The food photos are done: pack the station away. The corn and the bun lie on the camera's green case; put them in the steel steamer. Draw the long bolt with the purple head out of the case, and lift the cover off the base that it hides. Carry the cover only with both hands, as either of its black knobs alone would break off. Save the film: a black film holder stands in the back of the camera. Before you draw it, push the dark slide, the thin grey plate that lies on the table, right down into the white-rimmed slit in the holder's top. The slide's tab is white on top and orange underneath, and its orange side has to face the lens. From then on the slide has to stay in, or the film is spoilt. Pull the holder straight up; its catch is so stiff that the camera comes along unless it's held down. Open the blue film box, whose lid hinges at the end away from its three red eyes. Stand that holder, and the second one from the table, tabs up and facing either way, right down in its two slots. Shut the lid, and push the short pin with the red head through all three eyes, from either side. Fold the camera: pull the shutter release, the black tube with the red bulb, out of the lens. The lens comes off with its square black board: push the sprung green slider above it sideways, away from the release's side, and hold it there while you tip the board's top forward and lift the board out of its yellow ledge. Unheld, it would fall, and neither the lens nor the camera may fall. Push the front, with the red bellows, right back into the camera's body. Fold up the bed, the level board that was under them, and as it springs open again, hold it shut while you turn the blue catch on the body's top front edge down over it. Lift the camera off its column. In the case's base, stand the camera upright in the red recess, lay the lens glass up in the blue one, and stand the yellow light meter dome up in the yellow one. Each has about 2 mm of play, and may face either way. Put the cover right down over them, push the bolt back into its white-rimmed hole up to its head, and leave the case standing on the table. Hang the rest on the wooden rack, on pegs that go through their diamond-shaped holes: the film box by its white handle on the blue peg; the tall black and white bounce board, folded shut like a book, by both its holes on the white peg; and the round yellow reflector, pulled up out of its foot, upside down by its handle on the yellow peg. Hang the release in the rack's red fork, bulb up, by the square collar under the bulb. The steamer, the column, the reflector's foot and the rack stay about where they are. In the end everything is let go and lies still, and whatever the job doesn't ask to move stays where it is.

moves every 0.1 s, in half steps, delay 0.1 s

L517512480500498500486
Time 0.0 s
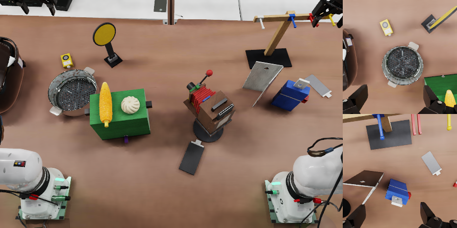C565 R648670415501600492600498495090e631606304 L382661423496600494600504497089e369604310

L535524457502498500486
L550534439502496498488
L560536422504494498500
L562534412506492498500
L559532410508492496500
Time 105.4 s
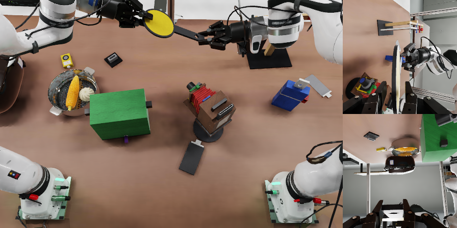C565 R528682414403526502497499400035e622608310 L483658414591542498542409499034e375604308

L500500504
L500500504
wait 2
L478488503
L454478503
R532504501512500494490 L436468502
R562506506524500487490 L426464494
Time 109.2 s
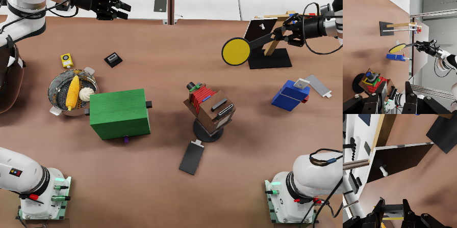C565 R613690427439568541547573450035e631603289 L465650414591542498542409499034e370602302

R576502496525490471490
R580502496523490469490
R586504498525488465490
R574502496521490469490
R578502498523488467490
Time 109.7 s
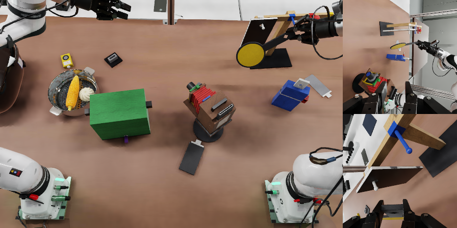C565 R628691429449572547563569463035e632603289 L465650414591542498542409499034e370602302

R584504498523486463490
R574504498519488467490
R578504498519488465490
R584506502519486463490
R574506500517488468490
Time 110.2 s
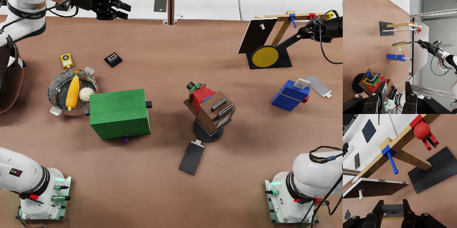C565 R643692430460575552577559475035e632603289 L465650414591542498542409499034e370602302

R580508502517486466490
R588512506517484462490
R578512506513486466490
R584514508513486464490
R590512511513486460490
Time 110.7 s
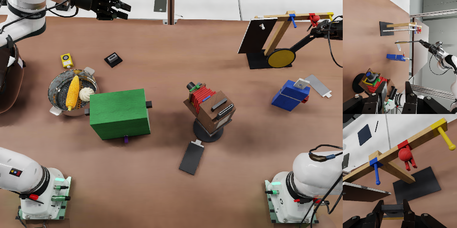C565 R657692431470577557589544487035e633603289 L465650414591542498542409499034e370602302

R578510514511486464490
R584510516511486462490
R591508517511484460490
R581504518511486464490
R583504524509486464490
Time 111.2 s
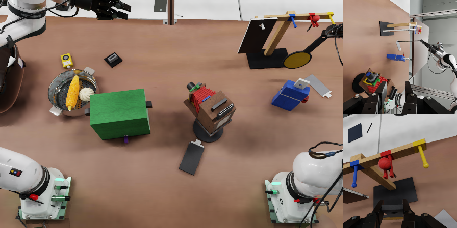C565 R671695432482578560597525496035e634604291 L465650414591542498542409499034e370602302

R579502528509486466490
R575502532509486466490
R563502528507490472490
R549502535505492478490
R535500537504494484490
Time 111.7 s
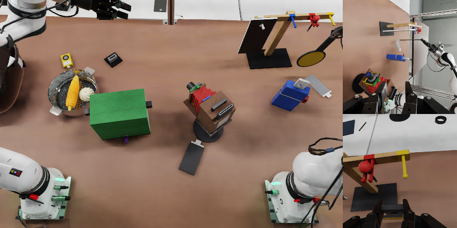C565 R683696435491578562600509503035e636604296 L465650415591542498542409499034e370603302

R527496539504494486490
R525496537504496488490
R523496533504496488490
R521498531504496488490
R519498531504496488490
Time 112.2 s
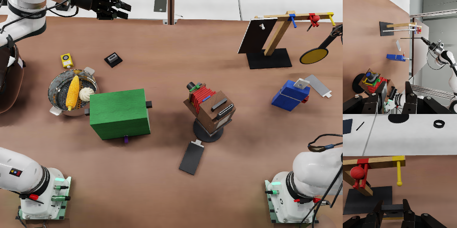C565 R685696439493578563600505505035e636605300 L465650415591542498542409499034e370603302

R519496531504496490490
R515496528504496490490
R513496524504496492490
R511496518504498492490
R508494514504498492490
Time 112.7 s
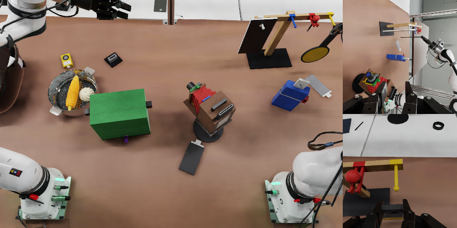C565 R687696441494578563600503506035e637606303 L465650415591542498542409499034e370603302

R508494514504498492490
R508494514504498494490
R504496512502498494490
R502498510
R502500506
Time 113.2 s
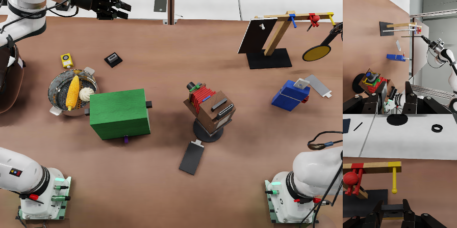C565 R688696443496577564600500506035e637606303 L465650415591542498542409499034e370603302

hold
hold
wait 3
R500498504
R500498510
R500498512
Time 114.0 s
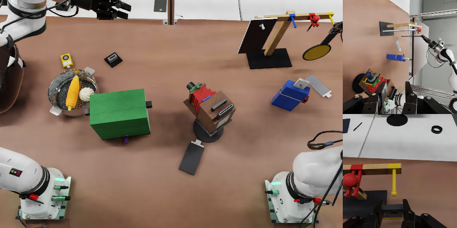C565 R688695444496577564600499507035e637607304 L465650415591542498542409499034e370603302

R498500516
R497502518
R497504520
R496504516
R496504510
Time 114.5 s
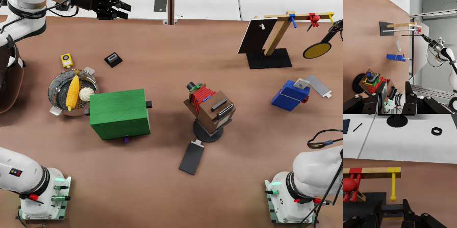C565 R688695446497577564600498507035e637607306 L465650415591542498542409499034e370603302

R496502506
R496500502
R496500502
R496500502
R496500500
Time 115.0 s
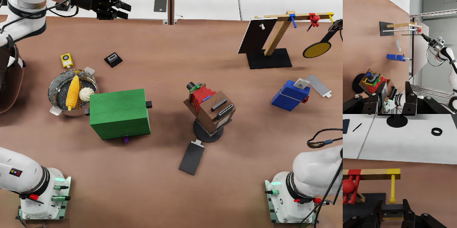C565 R688695447497577564600498507035e637607307 L465650415591542498542409499034e370603302

R494502500
R496502500
hold
hold
hold
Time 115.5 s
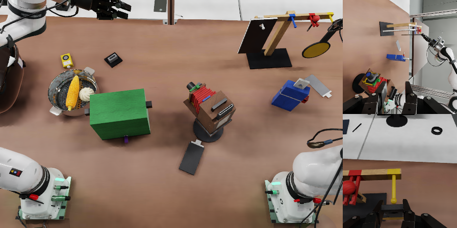C565 R688695447497577564600499506035e637607307 L465650415591542498542409499034e370603302

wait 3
R502500504
R500500510
R500500514
R501500518
R501500520
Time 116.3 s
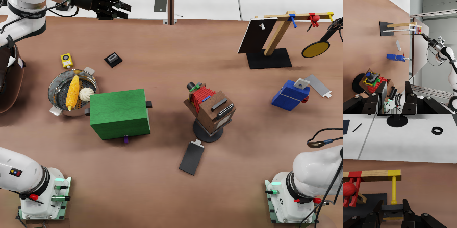C565 R688695448496577564600499507035e637608308 L465650415591542498542409499034e370603302

R499500522
R499500520
R498500514
R498500508
R498500504
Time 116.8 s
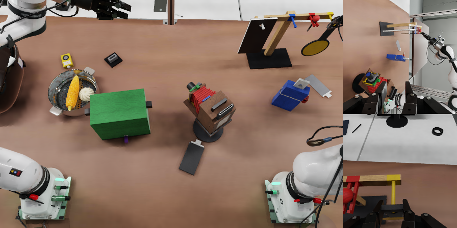C565 R688695451496577563600499507035e638609310 L465650415591542498542409499034e370603302

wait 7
R500500508
R499500518498500500490
R499500526
R499502528
R499502526
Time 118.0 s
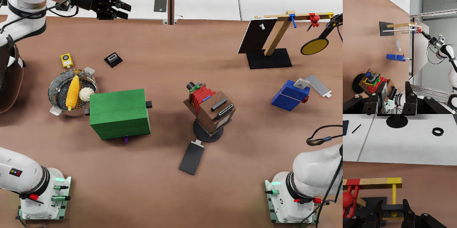C565 R687695454496577563600499506035e638609312 L465650415591542498542409499034e370603302

R501504522
R501504520
R502504514
R500506514
R500510512
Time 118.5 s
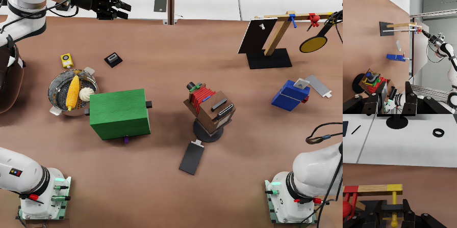C565 R687696457496577563600499506035e638611315 L465650415591542498542409499034e370603302

R500508508
R500506506
R502502504
hold
hold
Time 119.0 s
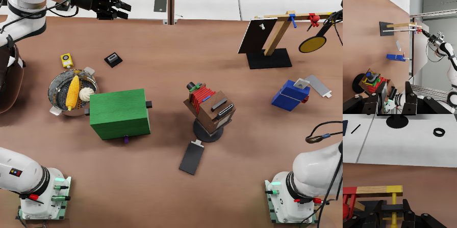C565 R687697459496578563600499507035e638611316 L465650415591542498542409499034e370603302

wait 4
R502500500498500500523
R502500498498500500523
R502500498498500500523
R504500498500500500518
R504502496500500500505
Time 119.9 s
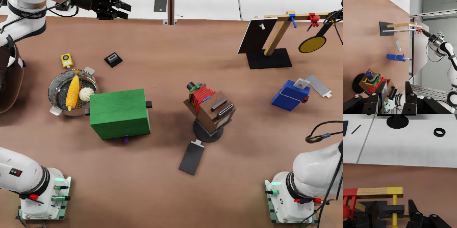C565 R687696459496578563600500507056e638612317 L465650415591542498542409499034e370603302

R502504496
R500504498
hold
hold
hold
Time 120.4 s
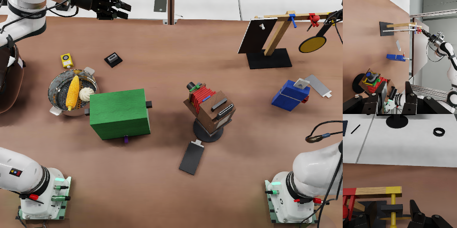C565 R687697459496578563600500506058e639611316 L465650415591542498542409499034e370603302

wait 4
R499478482
R501456464
R500436446
R498422430
R487434406502492504478
R479452391506486508478
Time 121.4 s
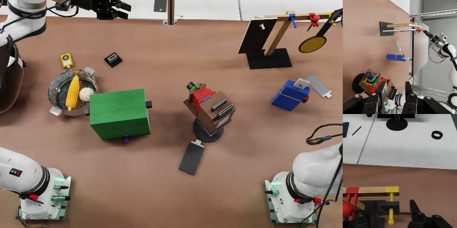C565 R689689455496577563600499508058e638609312 L465650415591542498542409499034e370603302

R479474405504486506479
R471500407510480510494
R461520409514472512500
R464526421514474512500
R466530415514472512500
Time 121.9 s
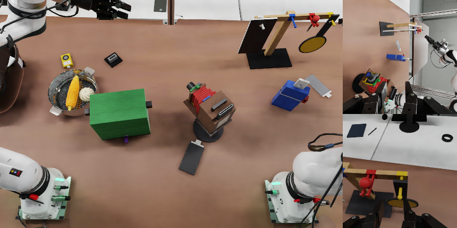C565 R686687441485574565598502520036e637605299 L465650415591542498542409499034e370603302

R461526411516470512500
R462518423516474512500
R462518417518474511500
R458518415520470513500
R462514425518474513500
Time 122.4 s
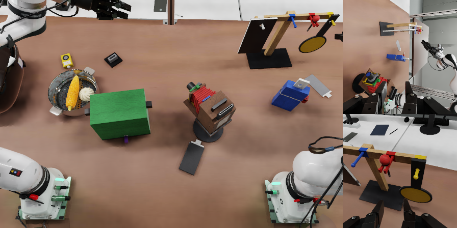C565 R682694428467568566592506539036e638604293 L465650415591542498542409499034e370603302

R464518421520474513500
R462518419520472513500
R464514429518476511500
R464516427520476513500
R462518425522474513500
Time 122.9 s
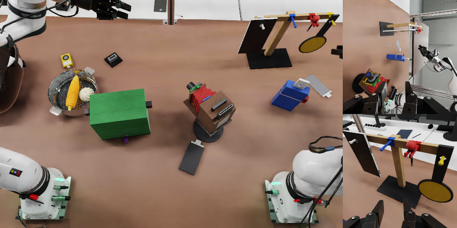C565 R677700414450559563582508557036e640604290 L465650415591542498542409499034e370603302

R466516435518478513500
R470522431518476513500
R470528431520472513500
R474530441516476512500
R476538435514474512500
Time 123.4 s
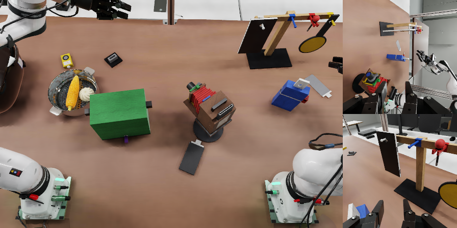C565 R671703400434548558569507572036e642604290 L465650415591542498542409499034e370603302

R472542429514472512500
R474538437512474510500
R472542435512472508500
R470540437512472508500
R470538441512474508500
